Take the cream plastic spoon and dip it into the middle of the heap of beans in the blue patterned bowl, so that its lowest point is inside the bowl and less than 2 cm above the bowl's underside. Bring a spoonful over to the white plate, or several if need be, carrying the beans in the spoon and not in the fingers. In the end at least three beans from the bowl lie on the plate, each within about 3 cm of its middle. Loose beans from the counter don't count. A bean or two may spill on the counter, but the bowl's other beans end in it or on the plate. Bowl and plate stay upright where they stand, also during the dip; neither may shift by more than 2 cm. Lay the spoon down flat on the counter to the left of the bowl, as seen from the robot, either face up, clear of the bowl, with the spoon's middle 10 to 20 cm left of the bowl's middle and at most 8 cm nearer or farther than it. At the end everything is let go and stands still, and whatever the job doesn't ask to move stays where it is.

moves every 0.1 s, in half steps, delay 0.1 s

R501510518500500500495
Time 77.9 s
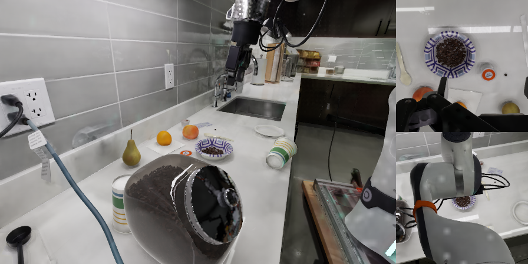C523 R530526403489599503455498411088e638443339

R502518539500498500495
R504532563500498500485
R504542586502496500489
R505546594502496498492
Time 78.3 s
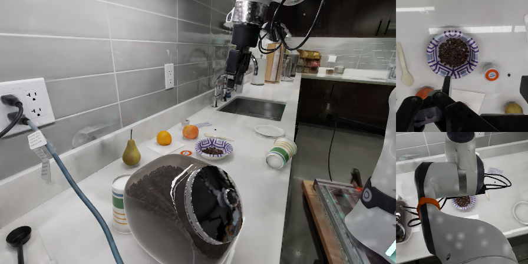C523 R530529406489599503455497411076e636442340

R504546598502496498490
R502546600502494498490
R498542599502494498492
R498544599502494498491
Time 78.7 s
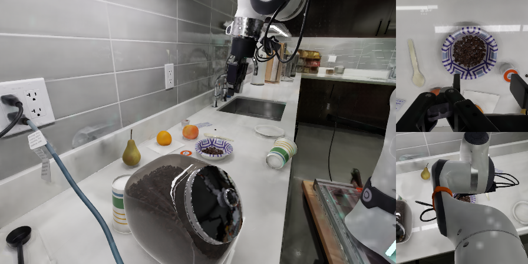C523 R532537419489599503456498410061e630441345

R496546599502496498491
R495548594502496498491
R493552594500496500491
R493556592500496500491
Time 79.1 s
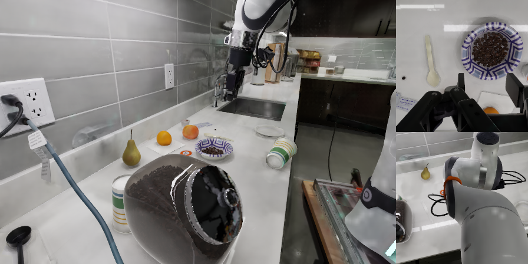C523 R533544431491599504457500410051e622441350

R493556592500496500493
R493560590500496500494
R494564588500496500493
R493562580502496500495
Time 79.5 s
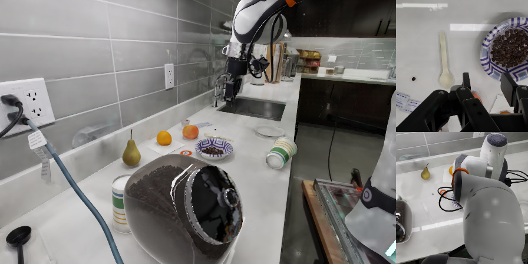C523 R534553442491600504458500409039e612442356

R492568576
R493574570
R493562558
R493570552500496502500
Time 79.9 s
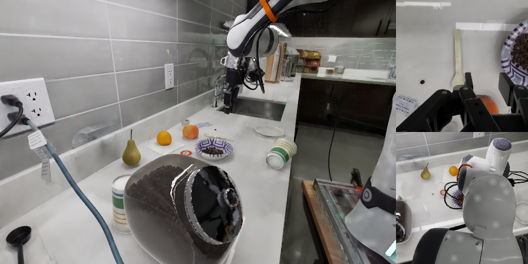C523 R534563451491600504459500409036e603445362

R492572545
R492558537
R492558533
R491552529
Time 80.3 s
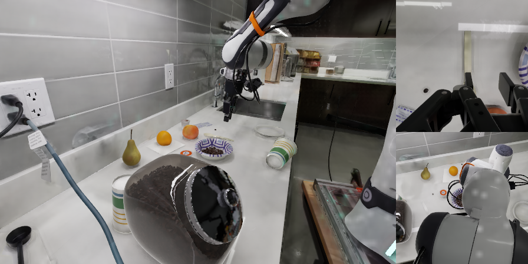C523 R535573455491600503460500408036e596449367

R490548527
R490542525
R489536520
R489530518
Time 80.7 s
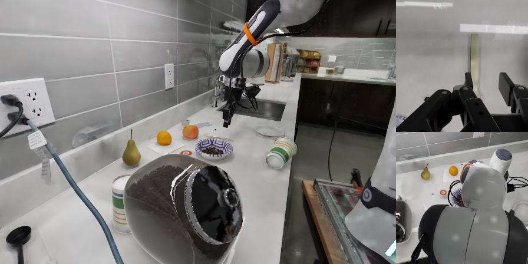C523 R535581458492600503460500408036e591451370

R487524516
R489522514
R489520514
R490520513
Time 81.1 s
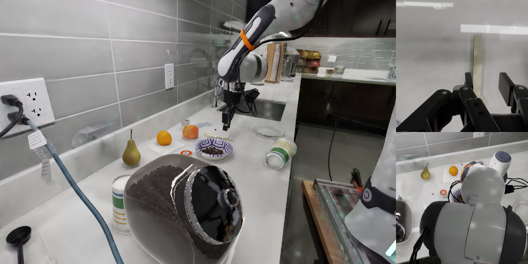C523 R535585458492600503460500408036e589453372

R490518513
R490512513
R490506513
R490502513
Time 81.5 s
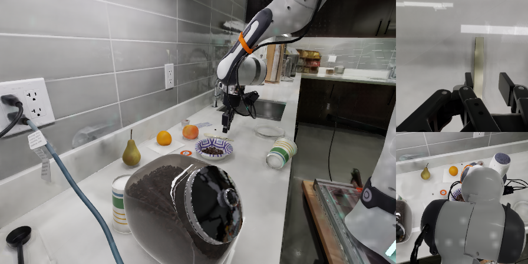C523 R535587458492600503460500408036e588454373

R490500511
R492500509
R495502505
R497502504
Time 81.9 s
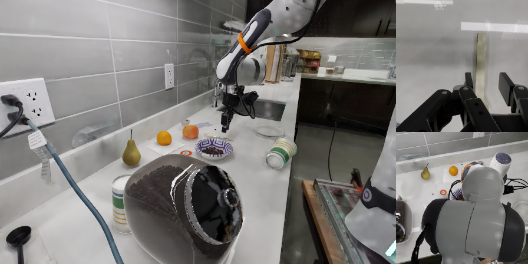C523 R534587460490599504460500408036e587455373

hold
hold
hold
hold
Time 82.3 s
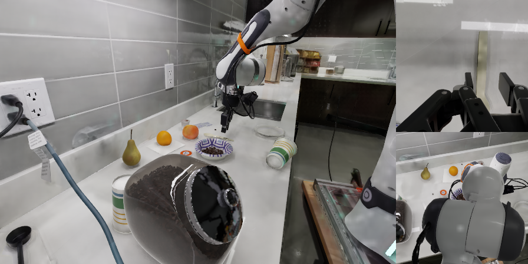C523 R534587460490599504461500408036e587455374

hold
R500504498
R500510500
R500516500
R500520500
R500522500
R498522500
R498520500
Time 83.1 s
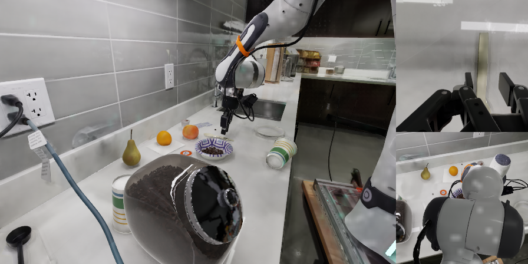C523 R534590460490599504460499408036e586456375

R498520502
R500516502
R500516502
R500518502
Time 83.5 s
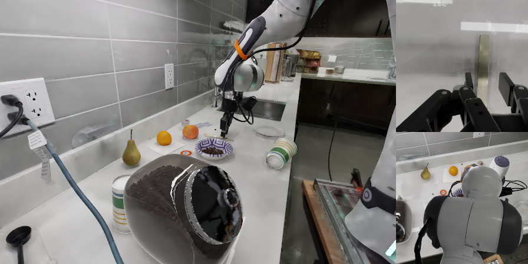C523 R533593460490599504460499408036e584457376

R498514502
R498514502
R498514502
R500514502
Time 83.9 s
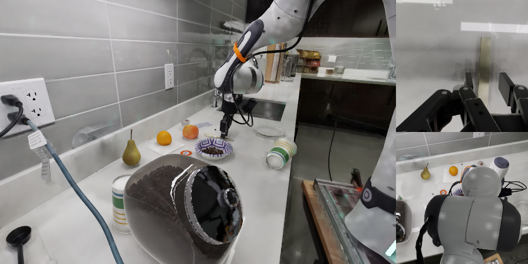C523 R533595460490599504460499408036e584458376

R500514502
R500514502
R500514502
R500512502
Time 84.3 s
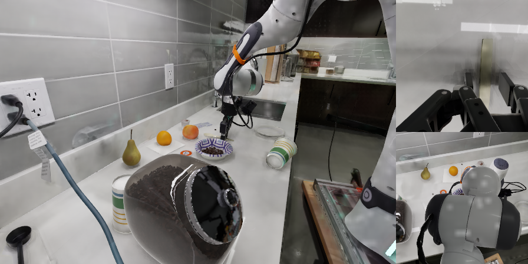C523 R533597460490599504460499408036e583459377

R500512502
R500500500
hold
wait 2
R500500500500500500463
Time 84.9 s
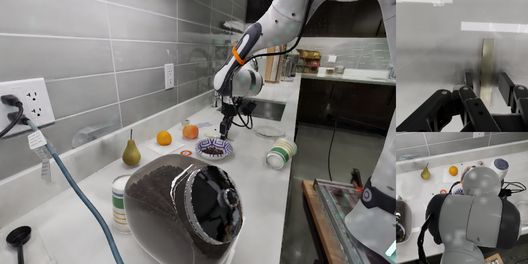C523 R533597460490599504460499408036e583459377

R500500500500500500463
R500500498500500500467
R501502496500500500477
R503502496498500500486
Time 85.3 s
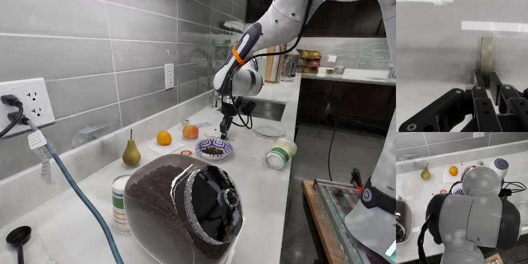C523 R533597460490599504460500408013e583459377

R503502496498500500487
R503502496498500500487
R503502496
R503502496
R503502496
R503502496
R503486496
R503470496
R503444494498500498490
R503420492
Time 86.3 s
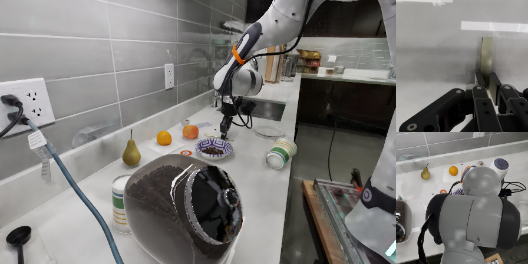C523 R533597460490599503460499408012e583459377

R511400486500498490490
R516392474498498486490
R530390440492496472490
R543392412488494462490
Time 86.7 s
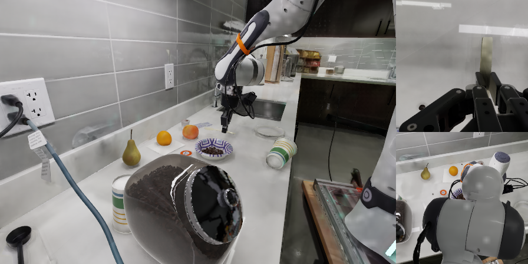C523 R534586458493600501463498407012e587455373

R547406402489494458490
R546418406491494458490
R541436422494496463490
R543450424496496463490
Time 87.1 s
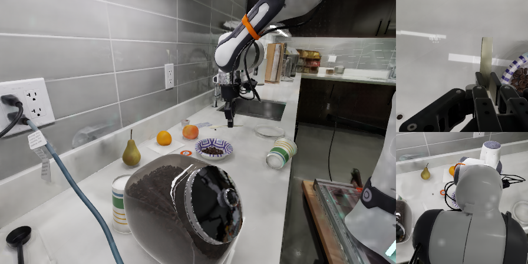C523 R538575443513599492468497405012e593450366

R543458424496496461490
R540462432498496465490
R534466431498494463490
R531468434500494465490
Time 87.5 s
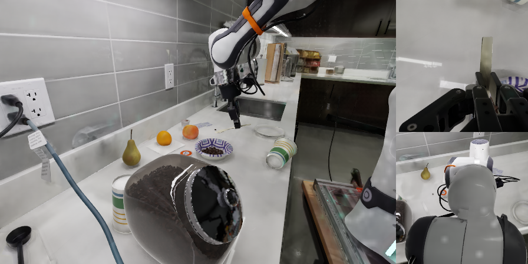C523 R543571431530595487472496404012e594448363

R528470440501494468490
R521472461504498474490
R517476470506498477490
R516480478506498479490
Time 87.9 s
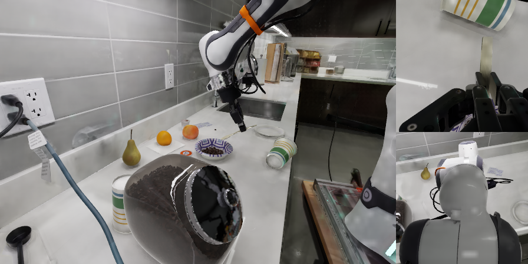C523 R546570421543589485475495403012e593448361

R513484482506498479490
R510490487507498481490
R507494495507498481490
R504496499507498481490
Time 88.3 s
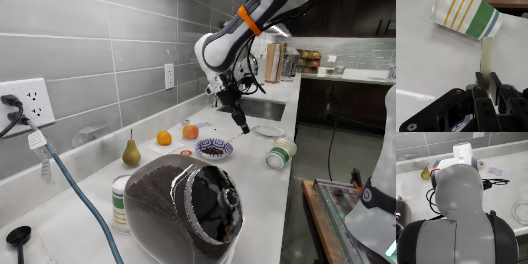C523 R548569415550585483477495403012e591448360

R503494505509498485490
R501498508510500487490
R500500510510500487490
R500498512510500489490
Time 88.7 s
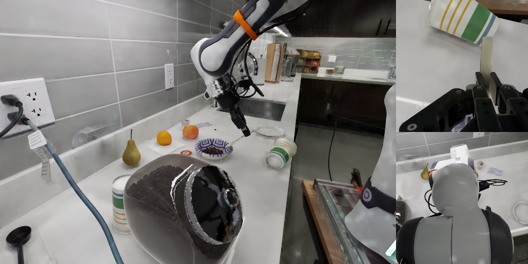C523 R549571413554582483478494403012e589449361

R500494514511500492490
R499490516511500492490
R499486516511500494490
R499484516511500494490
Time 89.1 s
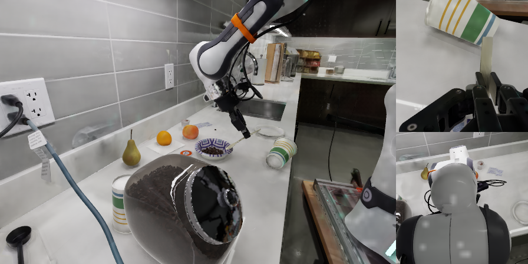C523 R549572413555582483478495403012e587450361

R499484516511500494490
R500486512509502495490
R501492506507502497490
R501496504
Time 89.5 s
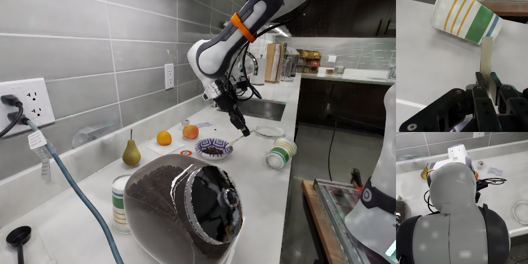C523 R548571415557581486478499402012e587450361

R504498503
hold
hold
hold
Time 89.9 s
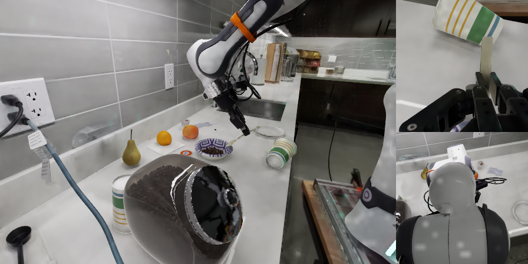C523 R549570415558581487477500403012e587450361

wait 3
R494512499
R490522500
R483532503
R477542506
R468548509
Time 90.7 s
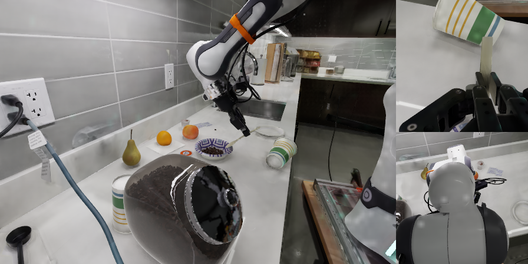C523 R549572415558580487477501403012e586451361

R464550508
R463552506
R461554502499502508490
R462552500500502514490
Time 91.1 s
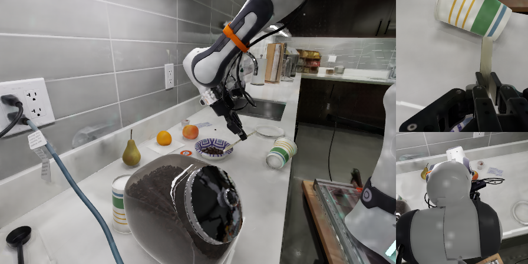C523 R546577417559580488478502402012e582453362

R462548500501502520490
R460542499500502524490
R460536497500502526490
R460532495500502526490
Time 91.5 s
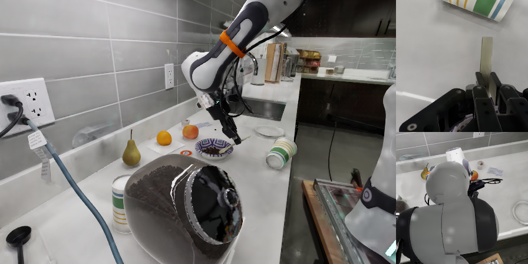C523 R542582418555583491479503402012e579455363

R462528496500502526490
R461526493500502526490
R461522493498502526490
R465522490499502530490
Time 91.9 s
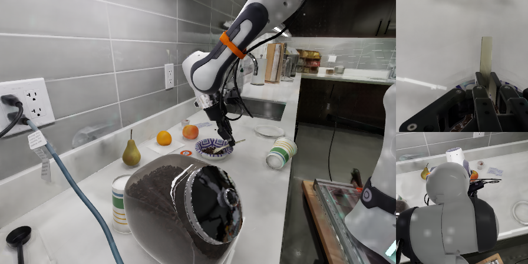C523 R536585420547588493479504402012e579455363

R469520489499502532490
R478516486500502538490
R485512483501500541490
R490506484501500543490
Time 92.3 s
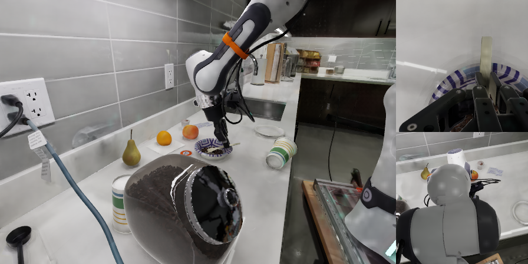C523 R532588421536593495478504403012e581454362

R495502483501500541490
R492498485501500543490
R490496486501500543490
R494488487501500541490
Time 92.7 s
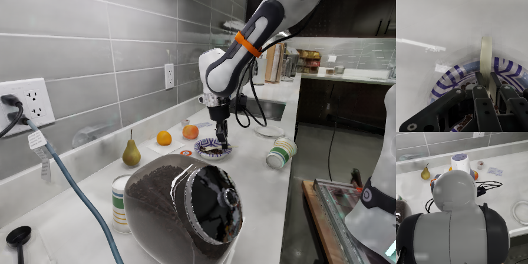C523 R530589421520598498478503403012e587450361

R500480486504500539490
R505470485503500533490
R509462483503498529490
R518456491500498522490
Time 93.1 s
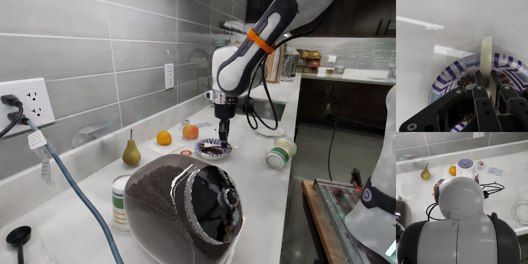C523 R529587421506600501477502403012e594447360

R524454500499496518490
R543454519498492514490
R561456534498490512490
R554468527499492508490
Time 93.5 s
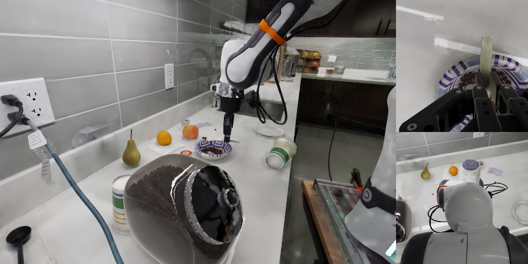C523 R532581423500600501479501402012e601445359

R564474531497490506490
R567480533497488506490
R564484533497488504490
R572488540499486504490
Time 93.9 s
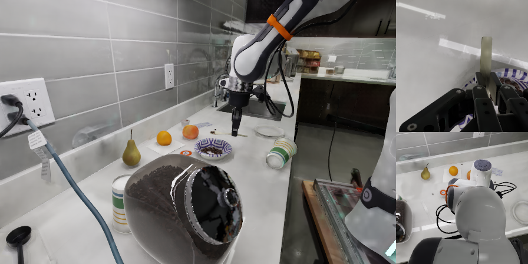C523 R540578430499600501483501401012e606444359

R576490543499486504490
R576492545499484504490
R579494548499484504490
R581494550497484504490
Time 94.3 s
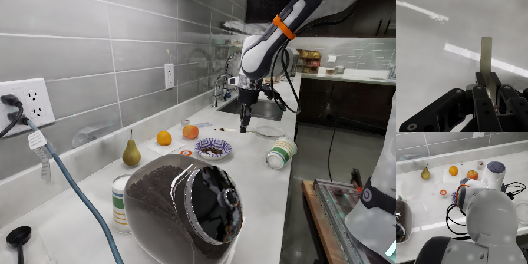C523 R551578438499600501490501401012e608444360

R581494552497484504490
R555494535497488504490
R552492541499488506490
R551494545499488506490
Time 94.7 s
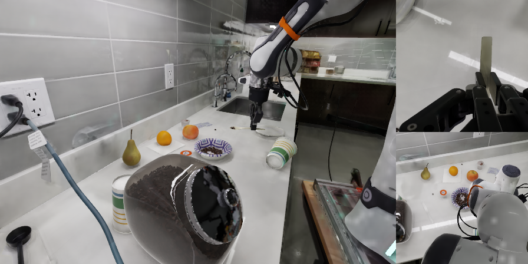C523 R562578445499600501496501400012e610444361

R562496555497486506490
R549498545497490504490
R552500551497490504490
R554502555499488504490
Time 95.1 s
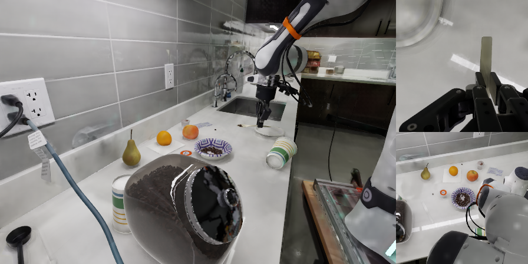C523 R571577451498600500502500400012e611444362

R563502563499486504490
R572504569500486502490
R570504568498486502490
R561504561498488502490
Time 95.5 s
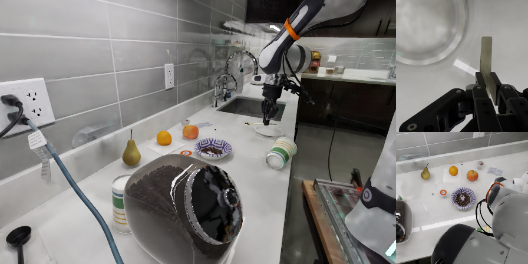C523 R580577459498600500508501400012e610445365

R544506550497490504490
R534506542499492504490
R526506537499492504490
R523504532499494504490
